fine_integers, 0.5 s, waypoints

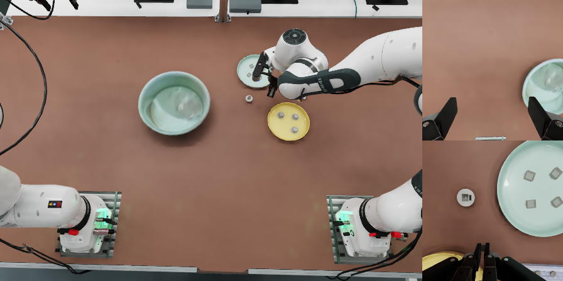R 513 -213 63, 3 -1 -100, 93 -37 3, 10. L 612 523 417, 3 -5 -100, 1 -100 5, 89. Camera -55 37 1038, 33 1 -94, 1 -100 -1
51338,-21307,6290,25851,17439,294,991,61191,52291,41738,30929,118,417,8879

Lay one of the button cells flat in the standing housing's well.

50985,-12480,4213,26150,17479,-59,21,61191,52289,41744,30929,116,418,8880
